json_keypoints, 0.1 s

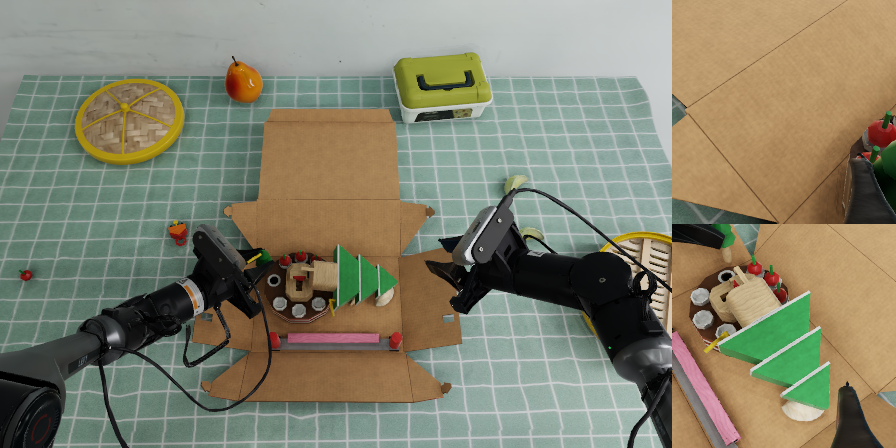R 301 -154 196, 46 64 -62, 81 -59 0, 35. L 342 114 91, 61 -64 -46, -74 -67 -5, 22. Camera 0 -3 851, 47 0 -88, 0 -100 0
{"right": {"points": [245.8, -230.0, 270.8, 278.3, -137.5, 196.2, 323.0, -170.0, 196.0]}, "left": {"points": [268.4, 191.6, 146.9, 326.1, 100.4, 90.3, 357.1, 128.2, 92.5]}}

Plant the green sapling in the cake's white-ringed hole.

{"right": {"points": [245.7, -230.0, 271.0, 278.4, -137.7, 196.4, 323.0, -170.0, 196.2]}, "left": {"points": [259.7, 186.5, 144.1, 316.6, 92.7, 92.3, 343.4, 116.0, 91.8]}}
